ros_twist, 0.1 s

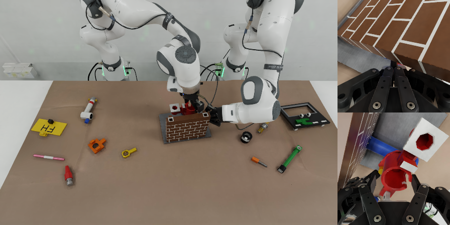R 465 75 139, -15 16 -98, -79 -61 2, 70. L 485 127 87, -39 -66 -65, -33 -55 76, 0. Camera 1058 -40 876, -60 1 -80, 0 100 1

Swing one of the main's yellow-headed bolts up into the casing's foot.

right_twist: {linear: {x: 0.091, y: -0.140, z: 0.177}, angular: {x: -0.06, y: -0.05, z: -0.01}}
right_gripper: {position: 0.070}
left_twist: {linear: {x: 0.000, y: 0.000, z: 0.000}, angular: {x: 0.00, y: 0.00, z: 0.00}}
left_gripper: {position: 0.000}
